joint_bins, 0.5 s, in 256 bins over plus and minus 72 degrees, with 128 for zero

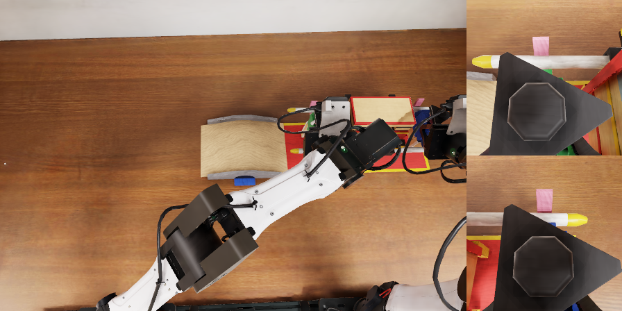R joints -35 95 53 -7 -25 -26, 381 -431 115, 72 0 -70, -1 -100 0, 30. L joints -60 135 115 -40 -39 -48, 381 -175 120, 72 -1 -70, 0 -100 1, 30. Camera 66 30 793, 36 -1 -93, -3 -100 0

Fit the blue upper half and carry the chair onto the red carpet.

128 129 128 129 128 128 0 128 128 127 129 128 128 0
